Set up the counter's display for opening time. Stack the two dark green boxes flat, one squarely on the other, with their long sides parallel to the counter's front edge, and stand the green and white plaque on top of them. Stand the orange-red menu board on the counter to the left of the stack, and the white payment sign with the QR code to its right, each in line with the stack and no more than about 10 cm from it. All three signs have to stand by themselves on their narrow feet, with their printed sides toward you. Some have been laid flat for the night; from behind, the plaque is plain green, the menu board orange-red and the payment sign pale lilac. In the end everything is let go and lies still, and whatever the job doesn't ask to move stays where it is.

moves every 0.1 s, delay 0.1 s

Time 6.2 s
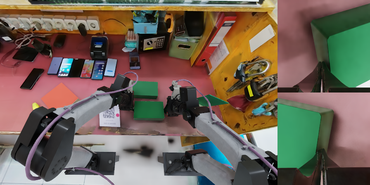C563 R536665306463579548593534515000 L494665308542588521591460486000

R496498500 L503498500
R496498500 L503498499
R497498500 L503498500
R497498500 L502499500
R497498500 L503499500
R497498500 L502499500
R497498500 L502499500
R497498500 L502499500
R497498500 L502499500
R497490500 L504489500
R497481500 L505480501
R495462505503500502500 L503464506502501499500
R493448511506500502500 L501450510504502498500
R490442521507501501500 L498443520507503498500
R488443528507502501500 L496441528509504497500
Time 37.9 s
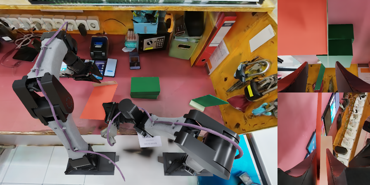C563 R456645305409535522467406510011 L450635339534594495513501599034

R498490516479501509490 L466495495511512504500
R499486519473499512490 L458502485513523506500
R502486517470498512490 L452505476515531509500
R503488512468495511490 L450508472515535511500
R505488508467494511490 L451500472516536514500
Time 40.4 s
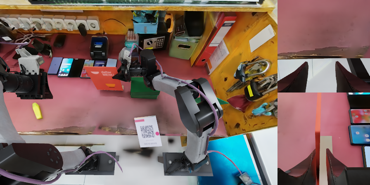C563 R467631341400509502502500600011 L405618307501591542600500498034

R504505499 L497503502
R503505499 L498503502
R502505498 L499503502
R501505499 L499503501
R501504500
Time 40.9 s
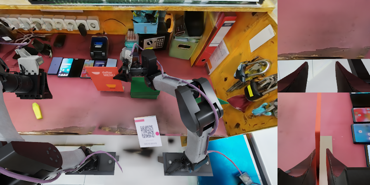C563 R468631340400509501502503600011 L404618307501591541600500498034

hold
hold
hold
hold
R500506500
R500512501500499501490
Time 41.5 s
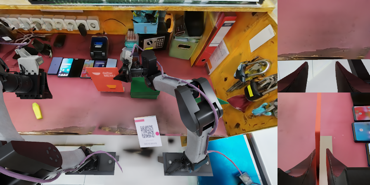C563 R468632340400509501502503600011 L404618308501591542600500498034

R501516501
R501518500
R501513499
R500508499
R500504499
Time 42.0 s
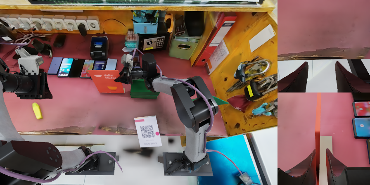C563 R468638341400508501501503600010 L404618308501591541600500498034

R500502499
hold
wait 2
R500501500500499501540
R500501500500499501540
R501502499499500500540
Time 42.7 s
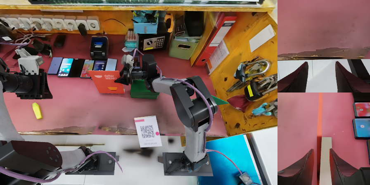C563 R468638341400507500500502600034 L404619308501591541600500498034

R501503500498500499512
R500502500499500499506
hold
hold
hold
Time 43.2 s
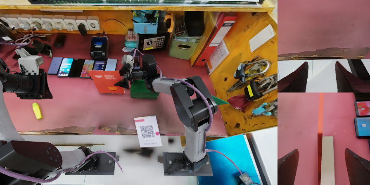C563 R468639340400508500500504600059 L404619308501591541600500498034

R508496501
R515491502
R529486500501500499500
R539481497502499498500
R547478488504497497500
R550476482508495497500
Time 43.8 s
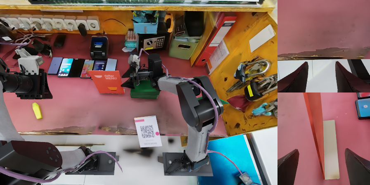C563 R479642340401513501503515599059 L404619308501591541600500498034

R548479474510494497500
R544481472512494498500
R540480473513496497500
R538479475515498496500
R540480484515501487500
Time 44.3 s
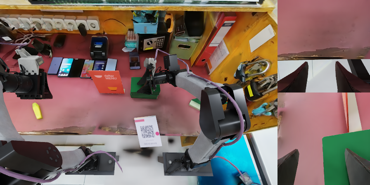C563 R500640328403524497504528596059 L404619308501591541600500498034

R544483492515504477500
R548485510518507467500
R552485523519508460500
R559483526517511455500
R564484524514514453500
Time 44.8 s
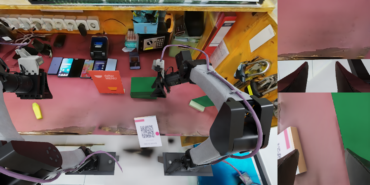C563 R518637323417555503520524595059 L404619308501591541600500498034

R572478517512517452500
R578471511510518452500
R583464502508519451500
R585459496508518451500
R586458489505516450500
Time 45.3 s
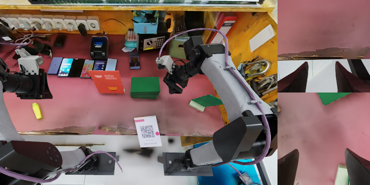C563 R543631323463592514543504590059 L404619308501591541600500498034

R586457484503515450500
R579465486498511450500
R573472487494508450500
R562488495488504452500
R554502501483501454500
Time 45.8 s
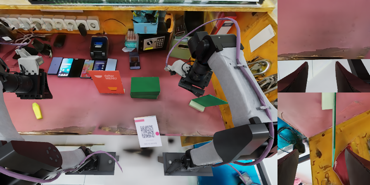C563 R571622314521598503550486585059 L404619308501591541600500498034

R543510502483500463500
R535512499484500472500
R523504497490500482500
R514497499496499488500
R509492499500499492500
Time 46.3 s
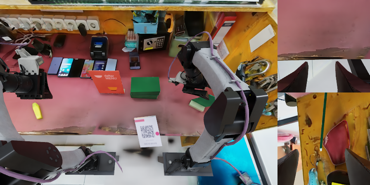C563 R584629313552583481547491588059 L404619308501591541600500498034

R507492499501499494500
R506493499501499495500
R505494499500499496500
R504494499500499496500
R503496499
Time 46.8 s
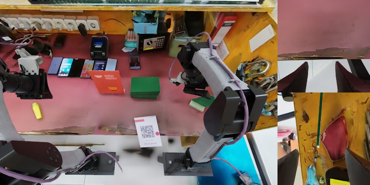C563 R585628313556581481546489588059 L404619308501591541600500498034

R502497499
R500498500
R499498500
R499498500
hold
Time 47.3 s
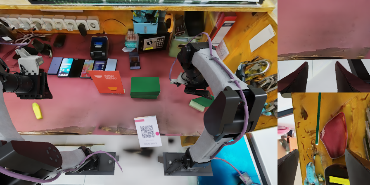C563 R586627313558579480546489588059 L404619308501591541600500498034

hold
hold
hold
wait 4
R507510495498502501490
R515520491495505500490
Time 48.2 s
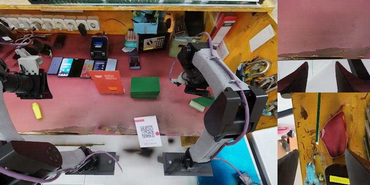C563 R586627313558579481546488588058 L404619308501591541600500498034

R519525488493506500494
R519526489492505500500
R514523492492503500500
R512521494492502500500
R508517498494501500500
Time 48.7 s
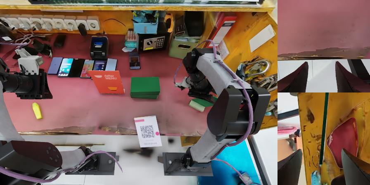C563 R591633308556578473552492585050 L404619308501591541600500498034

R506514500495500500500
R504511501495499500500
R503511500495499500500
R503511500495499500500
R503511500495499500500
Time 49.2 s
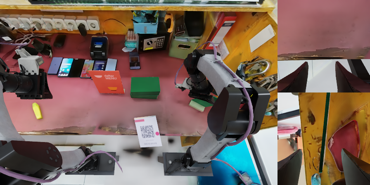C563 R592634308556578472553493585050 L404619308501591541600500498034

R503508501496500500500
R502504501
R501501501
R501500501
hold
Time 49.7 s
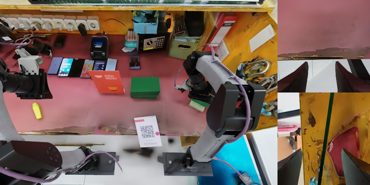C563 R593637308556577469552497585050 L404619308501591541600500498034

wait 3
R500500501501500500460
R500500501501500500460
R500499500500500500467
R500499500500500500489
R499499500500500500492
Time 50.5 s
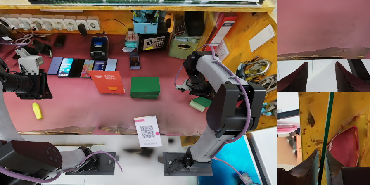C563 R593637308556577469552496585008 L404619308501591541600500498034

R499499500500500500492
R499499500500500500492
R496488500503502502492
R492477501506503503492
R478475504516510508492
R466478508525517513492
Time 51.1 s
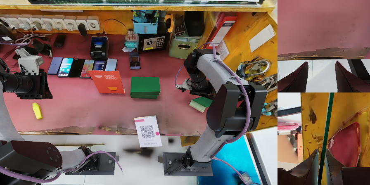C563 R593634308554578468554497584008 L404619308501591541600500498034

R455481507529523518492
R447481506529526521492
R441482506527528523492
R438481507526529524492
R436478507524531525492
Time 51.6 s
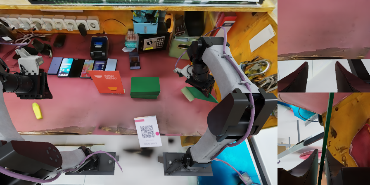C563 R579629312531593482576486563008 L404619308501591541600500498034

R435474507522532526492
R437471507520534526492
R438468508518535526492
R445469509515537523492
R452469510512539520492
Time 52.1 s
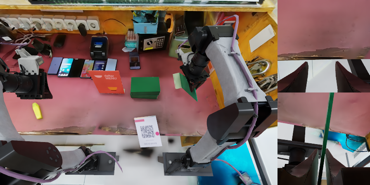C563 R560623317504600499596496526008 L404619308501591541600500498034

R462473512510541515492
R470476514508543512492
R477480515507543510492
R481482517506543509492
R480480518505543510492
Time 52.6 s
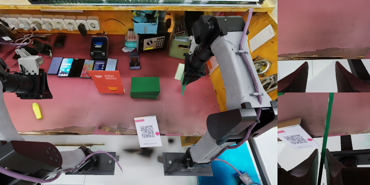C563 R551616322496599511597507476008 L404619308501591541600500498034

R478477520506543512492
R473474518505542516492
R467472517503541520492
R458472516500538525492
R451474516498535528492
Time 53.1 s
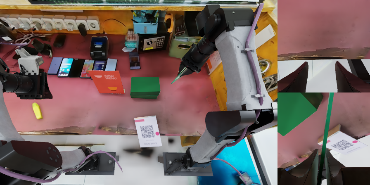C563 R545609329492597521571521432008 L404619308501591541600500498034

R445476515494532531492
R441476514491530533492
R440477512487528534492
R439477511484526535492
R440477510480524534492
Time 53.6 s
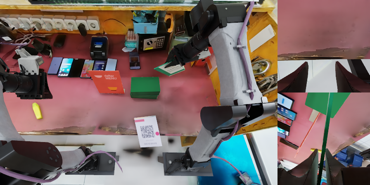C563 R529604336469593520530529409008 L404619308501591541600500498034

R441477509478522534492
R443484506475519532492
R446490504473517530492
R459499502480511522492
R472508498485506515492
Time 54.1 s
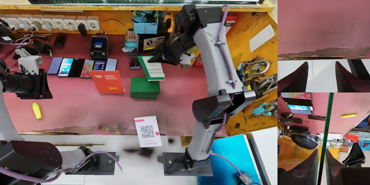C563 R511604341444583509497508400008 L404619308501591541600500498034

R482506494490502510492
R487497493494500508492
R488489493498499507492
R488489493499499507492
R489489494499499506492
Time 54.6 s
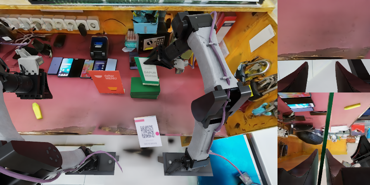C563 R508608342440580504492498400008 L404619308501591541600500498034

R489489493499499506492
R490489493500498505492
R493490494500499504492
R496492496
R499494498
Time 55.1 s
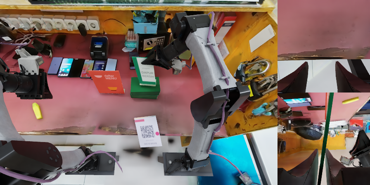C563 R506607341436577502493496400008 L404619308501591541600500498034

R500495498
R501496498
R501497499
hold
hold
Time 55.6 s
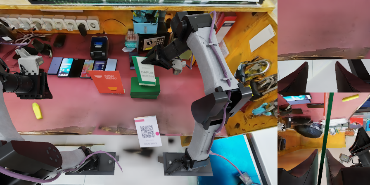C563 R505605340436577502493497400008 L404619308501591541600500498034

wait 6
R500507501500499500492
R501513500500498500492
R501517498499497500492
R502516496499496500492
R502510496501497500492
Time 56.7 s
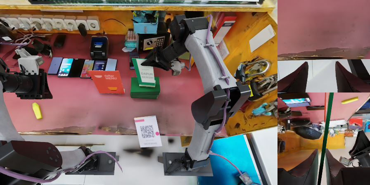C563 R505609341436577501494496400008 L404619308501591541600500498034

R502508497501497501492
R502504497
R502500497
R502498498
R502498498
